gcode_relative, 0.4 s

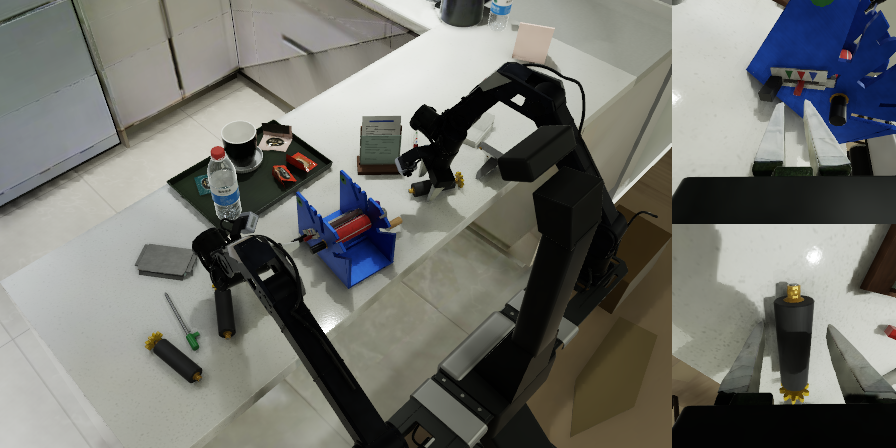R 418 -275 24, 25 4 -97, 87 -46 21, 60. L 481 119 60, 1 -95 -30, -73 -22 65, 18. Camera -235 649 1148, 48 -45 -75, -69 -73 0

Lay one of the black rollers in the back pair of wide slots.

T1 G91 G1 X-0.3 Y-1.2 Z-0.4 A0.0 B0.0 C-0.2 S22.3
T2 G91 G1 X0.0 Y0.0 Z0.0 A0.0 B0.0 C0.0 S17.7
